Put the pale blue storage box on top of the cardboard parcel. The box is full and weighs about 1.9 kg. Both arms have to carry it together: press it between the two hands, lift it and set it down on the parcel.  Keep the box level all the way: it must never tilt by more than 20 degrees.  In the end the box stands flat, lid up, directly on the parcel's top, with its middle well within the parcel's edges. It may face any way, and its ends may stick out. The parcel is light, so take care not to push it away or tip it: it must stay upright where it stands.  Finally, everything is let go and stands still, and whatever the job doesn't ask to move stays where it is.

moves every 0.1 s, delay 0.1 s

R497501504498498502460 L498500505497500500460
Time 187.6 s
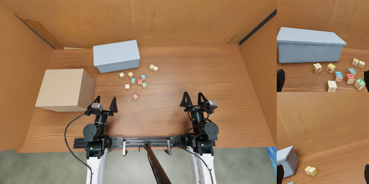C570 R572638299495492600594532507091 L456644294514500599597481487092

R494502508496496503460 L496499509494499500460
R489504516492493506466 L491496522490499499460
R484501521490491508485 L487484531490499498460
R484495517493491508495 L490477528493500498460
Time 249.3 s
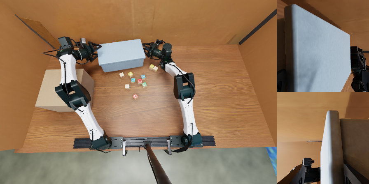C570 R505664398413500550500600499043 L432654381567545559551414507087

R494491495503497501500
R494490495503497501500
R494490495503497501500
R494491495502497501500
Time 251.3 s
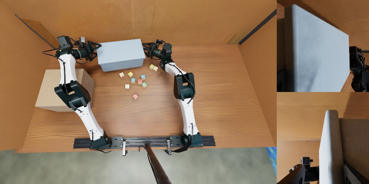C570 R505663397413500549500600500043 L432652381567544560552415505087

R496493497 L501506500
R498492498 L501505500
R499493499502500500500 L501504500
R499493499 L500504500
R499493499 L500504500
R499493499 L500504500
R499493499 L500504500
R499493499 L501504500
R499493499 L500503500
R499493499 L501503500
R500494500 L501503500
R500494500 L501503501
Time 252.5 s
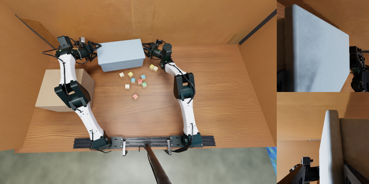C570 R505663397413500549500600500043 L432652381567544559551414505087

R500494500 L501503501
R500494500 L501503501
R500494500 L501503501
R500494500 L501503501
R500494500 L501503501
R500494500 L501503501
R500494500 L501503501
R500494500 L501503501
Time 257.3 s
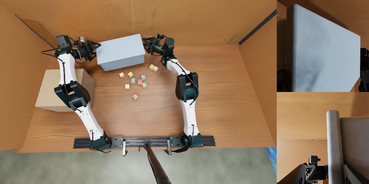C570 R505650396413499549500600503043 L431651381566545560551414508088

R466513472494486499500 L531485490498507492500
R465513470494486499500 L532482489498507492500
R463511469494485499500 L532480487497507492500
R463511469495486500500 L532479488498507492500
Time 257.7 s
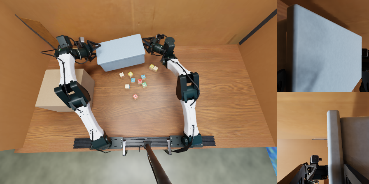C570 R505649395413500549501600501043 L431651380566546559550414510088

R464511471496486500500 L532479490500507492500
R464513472496486500500 L532479492501507492500
R463515472496486500500 L532480492501508492500
R464516472495486500500 L532483491500508492500
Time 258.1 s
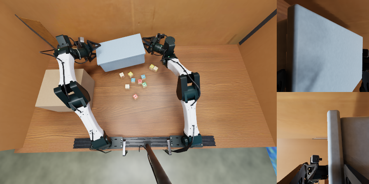C570 R505648395412500548501600501043 L431650379566547559550414512088

R464517473495486500500 L532484492500508492500
R464517473495486500500 L532484492500508492500
R464517473495486500500 L532484492500508492500
R463514471495486499500 L532478489500508492500
R462511469495486499500 L532472487501507492500
R463502465494486499500 L531459483502506492500
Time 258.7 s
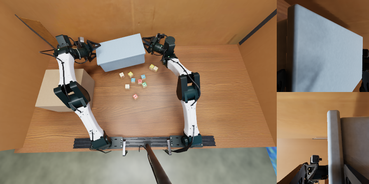C570 R505648395412500548501600501043 L431650379566547559550414512088

R462494462495485499500 L531448478504505493500
R462488459495485500500 L530442473505505493500
R462486457496485500500 L530442470505505492500
R462489455494484499500 L529447468504505492500
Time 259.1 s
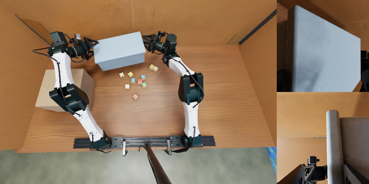C570 R505640391412501548501600500043 L431638375563546563552415511088

R462495455493484499500 L529453467503504492500
R462499455493484499500 L529461466502504492500
R464501456493485499500 L528465466502504492500
R464503455492484499500 L527469465502505492500
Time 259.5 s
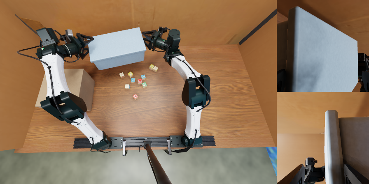C570 R504628385411500546501600501043 L431624367559543568552415509088

R464501454493484499500 L526471465503505492500
R464501454493484499500 L524474463503505492500
R464502454493485499500 L523475463503505492500
R464504454493484499500 L521478462502504492500
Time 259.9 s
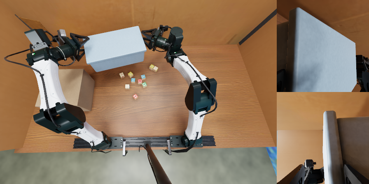C570 R503620378411501545501600500043 L431614357555541573552415509088

R463506454493484499500 L520480463503504492500
R462508455493485499500 L518483463502504492500
R461510456493485498500 L516486464502504492500
R458511457493485498500 L512488464502504492500
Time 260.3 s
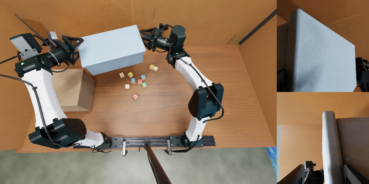C570 R501612369409500542501600500043 L429606346549538578552415509088

R457511458494485499500 L510490465501505492500
R454512459494485499500 L507490466502505492500
R452513461494486499500 L505491468502505493500
R448516463494486498500 L501494470502505493500
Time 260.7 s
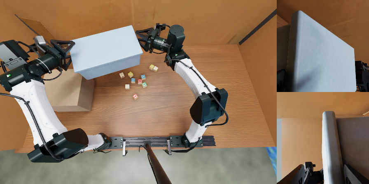C570 R495606361408500539500600501043 L424600335543536583552415510088

R446519465493486498500 L498496473502505493500
R443523467493487498500 L493498477503505492500
R441523469494487498500 L491497479503505492500
R439523469494487498500 L490497480504505492500
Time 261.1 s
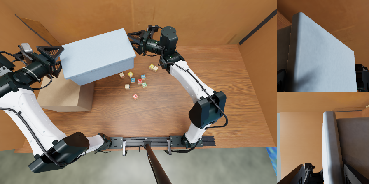C570 R486605355407501536501600500043 L416598326536537586550415515088

R438523470495487499500 L488496482504505492500
R437520471496487499500 L487493484506505492500
R435519472496487499500 L485493486506505492500
R434522473496487499500 L483498489506505491500
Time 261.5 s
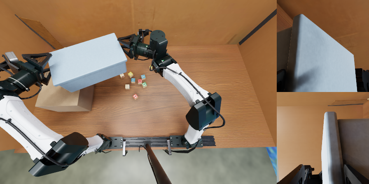C570 R475604348406502534502600499043 L406597317528537588550415520088

R432529475495486499500 L481502491505505490500
R442539481494487497500 L491504498505507489500
R441546482492487496500 L491504499506507489500
R438546480492487496500 L489502496506506488500
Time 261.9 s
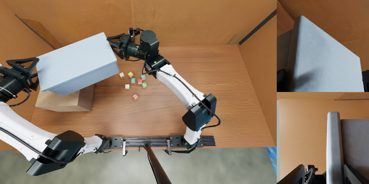C570 R465599343405499532499600502043 L397596311522537590550416522088

R444544482493487496500 L494500498506506488500
R441543479493487496500 L490499497507505489500
R438543477493486496500 L488500496507505488500
R444543479494487497500 L493500499507506487500
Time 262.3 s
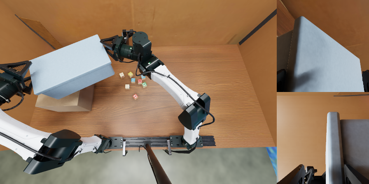C570 R459599342405500531500600501043 L391596308519537591550417524088

R441545476494487496500 L490502499507505488500
R449546479493487496500 L498503503506506487500
R444544477494487496500 L492502500507505487500
R438544473494486496500 L487502497507504487500
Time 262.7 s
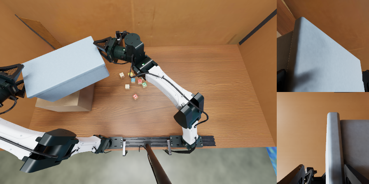C570 R451599339404500529500600501043 L384596304514537592549417526088

R443544474494486497500 L491502499507504487500
R451546476494487496500 L498503504508506488500
R449547475494487496500 L496504503507505487500
R442546472495486497500 L489507499507503486500
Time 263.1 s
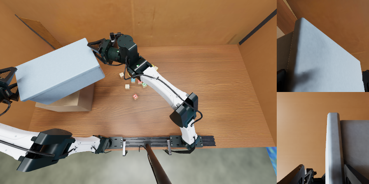C570 R445600337404500529500600501043 L379596301511537592549417527088

R444546472495486497500 L490507500507504487500
R451548473494486496500 L497507503507505487500
R449548471494486495500 L494509503507504486500
R442551469494486496500 L490511500507503486500
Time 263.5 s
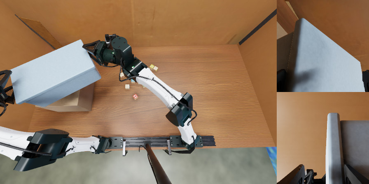C570 R440601336404500528500600501043 L374597298508537593549417529088

R445550469495486496500 L492510500507503486500
R451552470494486495500 L497509504507504486500
R448556468494486495500 L496510503507504486500
R452551470495486496500 L500508505507505486500
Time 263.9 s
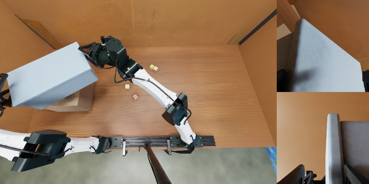C570 R435602334404500527500600500043 L370599295505537593548417530088

R455550470495486496500 L501507506508505486500
R453554467495486496500 L499512504508504486500
R455552467495486496500 L502510505508504486500
R457551468495486496500 L504510506508505485500
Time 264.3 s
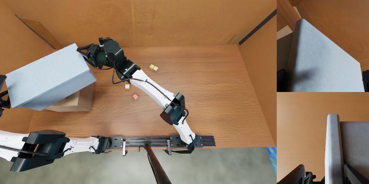C570 R432604334404500527500600500043 L368600294504537593548418531088

R454555466495485496500 L502515503507504484500
R456553468495485496500 L504515505507505485500
R457552469495485496500 L505514506507505485500
R460550469495486496500 L507513508507506485500
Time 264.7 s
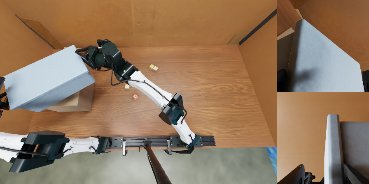C570 R430606333404500526500600500043 L366601292502537593548418532088

R460554468495486496500 L507517508508505485500
R461553468495486496500 L508517508508505485500
R461554468495486496500 L510514507507505484500
R463556471494486495500 L514506506507505485500
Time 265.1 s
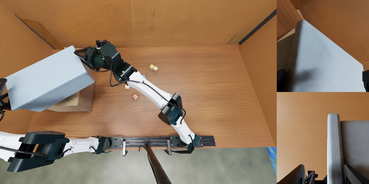C570 R428605332403499526499600501043 L364604293502536593548418531088

R463556471494486495500 L514503506507505486500
R463557471494486494500 L514503506507505486500
R463557471494486494500 L514503506507505486500
R463557471494486494500 L514503506507505486500
R463557471494486494500 L514503506507505486500
R463557471494486494500 L514503506507505486500
R463557471494486494500 L514503506507505486500
R463557471494486494500 L514503506507505487500
R463557471494486494500 L514503506507505487500
R463557471494486494500 L514503506507505486500
R500500500500500500500 L500500500500500500500
hold
R498503498 L501501500
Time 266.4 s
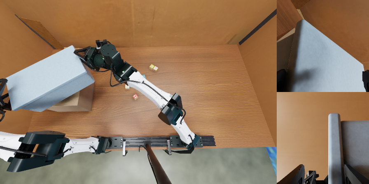C570 R428605332403499526499600501043 L364604293502536593548418531088

R498503499 L501504499
R498505499 L501505499
R498506499 L501506499
R499508500 L500507499
R499509500 L500508499500500497500
R499510501 L500509499500500497500
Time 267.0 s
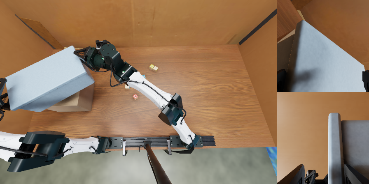C570 R429605331403499526499600501043 L364604293501536593548418531088

R499511502 L500510498500500497500
R499513503 L500511498500500496500
R499513503 L501513498500500496500
R499514504 L501513497500500496500
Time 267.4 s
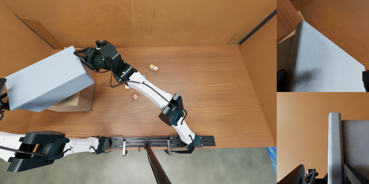C570 R429605331403498525499600501043 L363603293501536593549419531088

R500514504 L501515497500500495500
R500514505 L501515497500500494500
R500513505 L501514497500500495500
R499512505 L501513497500500495500
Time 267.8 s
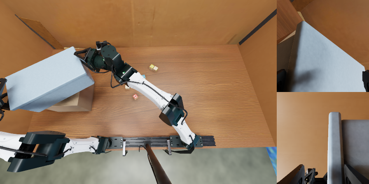C570 R429606330403498525499600501043 L363604293501536593550419531088

R499512505 L501513497500500495500
R498512502499499499500 L503512498501501494500
R496512499499498499500 L505511499501502494500
R495512496499497499500 L506510500502502494500
R494513496499497499500 L506509500502502494500
R493513494499496499500 L507509501502502493500
R492513491499495499500 L509508502503503493500
R490514488499494499500 L510507503503504492500
R491513489499494499500 L510507502503503492500
R491514489499494499500 L510507502503503492500
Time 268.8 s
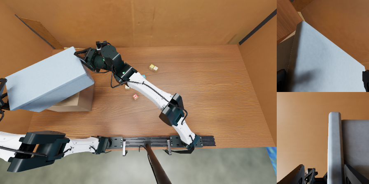C570 R429606330403498525499600501043 L363604293501536593550419531088

R491514489499494499500 L510507503503503492500
R491514489499494499500 L510507503503503492500
R491514489499494499500 L510507503503503492500
R491514489499494499500 L510507502503503492500
R491514489499494499500 L510507503503503492500
R491514489499494499500 L510507503503503492500
R489515489499494499500 L509507503503503492500
R488516490499494499500 L507508504503503492500
R485519491499494499500 L505510506504504492500
R482521491499494499500 L503512507504504492500
R479525492499494499500 L501515509504504492500
R477529493499494499500 L499519509503504491500
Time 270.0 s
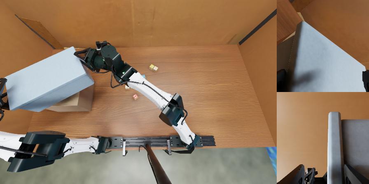C570 R429606330403498525499600501043 L363604293500536593552420530088

R475534495499494499500 L499523510503504489500
R473540497499494499500 L498527510503504488500
R472547498498494498500 L498531510502503487500
R472555498497494497500 L499533508502503485500
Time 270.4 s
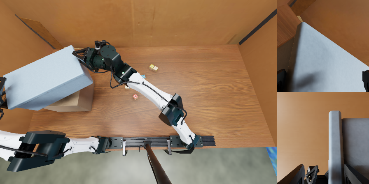C570 R428604330403495524496600503043 L361604294500534594555422529088

R474559498496494496500 L501534507501503485500
R475561497496494496500 L503532506502503486500
R476564496496494495500 L504532506502503487500
R477567497494494493500 L505527505502503487500
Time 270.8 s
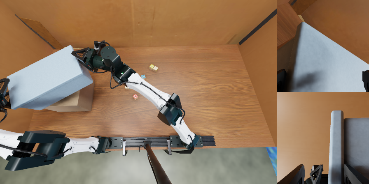C570 R427604330403492523493600506043 L360608295501534594554421529088

R477570499493495491500 L507521504501503488500
R478570499493495492500 L507518504502503489500
R478570499493495492500 L508518504502503489500
R478569499493495492500 L508518504502503489500
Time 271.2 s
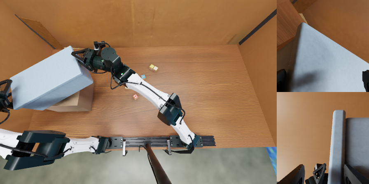C570 R426604329403491523492599507043 L359611295501535594553420529088

R478569499493495492500 L508518504502503489500
R478570498493495492500 L508518505503503490500
R478569498493495492500 L508518504503503490500
R479568499493496492500 L509516504502503489500
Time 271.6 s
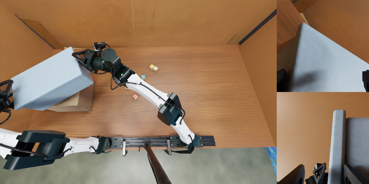C570 R426606329403491522492599506043 L359612296501535594553420529088

R479569499494496492500 L510516503502503489500
R479568499493496492500 L510516503502503489500
R479568499493496491500 L510516503502503489500
R479569499493495491500 L510518503502503489500
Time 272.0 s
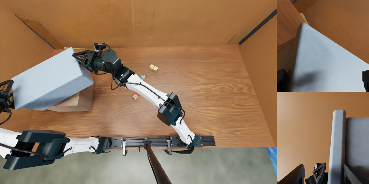C570 R426606329403490522492599507043 L359613296501534594553420529088

R479569499493495492500 L510518503502503489500
R479569498493495492500 L510517503502503489500
R479569499493496491500 L510517502501503489500
R479568499493495491500 L510517503501503489500
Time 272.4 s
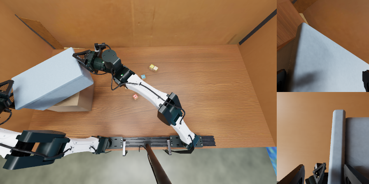C570 R426607329403490522491599507043 L359613296501534594553420528088

R479570498493495491500 L510518503501503489500
R479570498493495491500 L510518503501503489500
R479570498493495491500 L510518503501503489500
R479569498493496491500 L510518503501503489500
R479569498493496491500 L510518502501502489500
R479568498493495491500 L510518503501502488500
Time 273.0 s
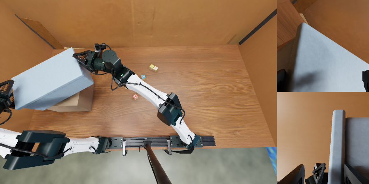C570 R426607329403490522491599507043 L359613296501534594553420528088

R479569498493495491500 L510519503501502488500
R479568498493495491500 L510519502501502488500
R479568498493495491500 L510519502501503488500
R479568498493495491500 L510519503501503488500
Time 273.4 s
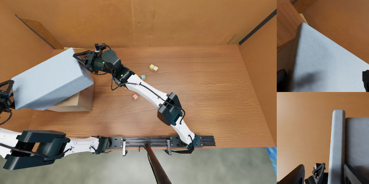C570 R426607330403490522492599507043 L359613296501534594554420528088

R479568498493495491500 L510518503501503488500
R479568498493495491500 L510518502501502488500
R480568498493495491500 L510518503501502488500
R480568498493495492500 L510519502501503488500
R479569498493495491500 L510519502501503488500
R479569498493495491500 L510519502501503488500
R479568498493495491500 L510519503501502488500
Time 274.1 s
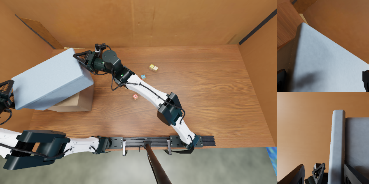C570 R426608330403490523491599507043 L359613296501534594554420528088

R480568498493495491500 L510519503501502488500
R479568498493495491500 L510519502501503488500
R479568498493495491500 L510519502501503488500
R479568498493495491500 L510519503501503488500
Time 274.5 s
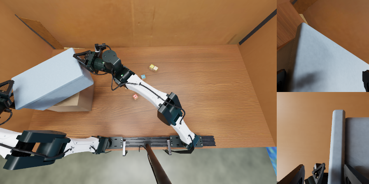C570 R426608330403490523491599507043 L359613296501534594554420528088

R479568498493495491500 L510519503501503488500
R479568498493495491500 L510519502501503488500
R479568498493495491500 L510519503501503488500
R480569498493495491500 L510519503501503488500
R480569498493495491500 L510519503501503488500
R480569498493495491500 L510519503501503488500
R480569498493495491500 L510519503501503488500
R480569498493495491500 L510519503501503488500
R480569498493495491500 L510519503501503488500
R480568498493495491500 L510519503501503488500
R480568498493495491500 L510519503501503488500
R480568498493495491500 L510519503501503488500
R480568498493495491500 L510519503501503488500
R480569498493495491500 L511519503501503488500
R480569498493495491500 L511519503501503488500
R480569498493495491500 L511519503501503488500
R480569498493495491500 L511519503501503488500
R480568498493495492500 L510519503501503488500
R480569498493495492500 L511519503501503488500
R480568498493495491500 L511519503501503488500
R481570498493495491500 L511518503501503488500
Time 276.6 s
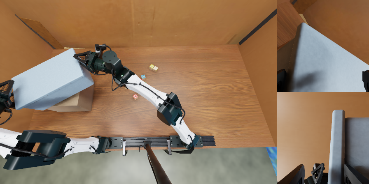C570 R426608330403490523491599507043 L359613296501534594554420528088

R481570498493495491500 L511519503501503488500
R481570498493495491500 L511518503501503488500
R482570498493495492500 L512518503501503488500
R482569498494495492500 L511518503501503488500
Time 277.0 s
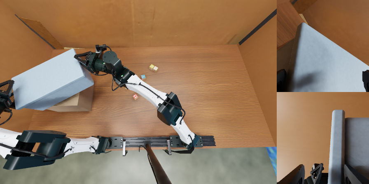C570 R426610330403490523492599506043 L359613296501534594554420528088

R482571498493495491500 L512518503501503488500
R482569497493495491500 L512518503501503488500
R483571498493495491500 L512518504501502488500
R483570498494495492500 L512518504501502488500
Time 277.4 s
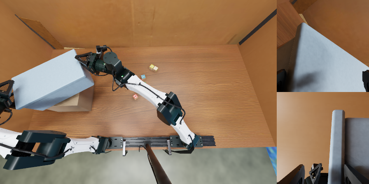C570 R426611330403491523492599506043 L359613296501533594554420528088

R483570497494495492500 L513518504500503488500
R484571497493495492500 L513518504500503488500
R484569497493495491500 L512518504500503488500
R484570496493495491500 L512518504500503489500
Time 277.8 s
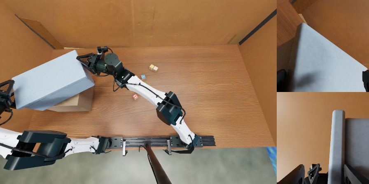C570 R427613331403490523491599507043 L359613296501533594553420527088

R484569496494494492500 L512518504500502489500
R485571496494494492500 L512518504500502489500
R485571496494494492500 L512518504500502488500
R485569495493494491500 L512518504500502488500
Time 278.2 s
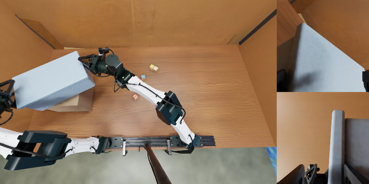C570 R427616331403490523492599506043 L360612296501533594553420527088

R485570495493494491500 L512518504500502489500
R485571496493495491500 L512519504500503489500
R485571495493495491500 L512519504500503489500
R485570496493495491500 L511519504500503489500
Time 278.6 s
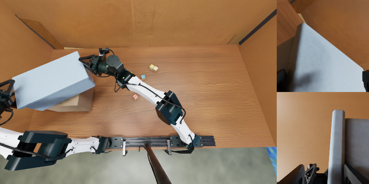C570 R427616331403489523491599507043 L360612296501533594553420527088

R485570496492495490500 L511519504500503489500
R484571496492495490500 L511519504500503489500
R484570496492495490500 L511519504500503489500
R484570496492495490500 L511519504500503489500
R484571496492495490500 L511519504500503489500
R485570496492495490500 L511519504500503489500
R485570496492495490500 L511519504500503489500
R485570496492495490500 L511519504500503489500
R484570496492495490500 L511519504500503489500
R484570496492495490500 L511519504500503489500
R484570496492495490500 L511519504500503489500
R500500500500500500500 L500500500500500500500
hold
R499504500 L500501500
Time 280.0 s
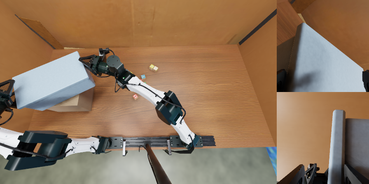C570 R428616331403489523490599507043 L360612296501533594553420527088

R499506501 L500503499
R499508501 L500504499
R499509502 L500505499
R500510502 L499506499
R500511502 L499507499
R500512502 L499508498
R501513502 L498509498
R501515503 L498510498
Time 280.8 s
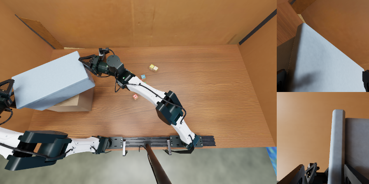C570 R428616331403489523490599508043 L360612296501533594554420527088

R501515503 L498511498
R501516504 L498512498
R501517505 L498513497
R501517505 L498513497
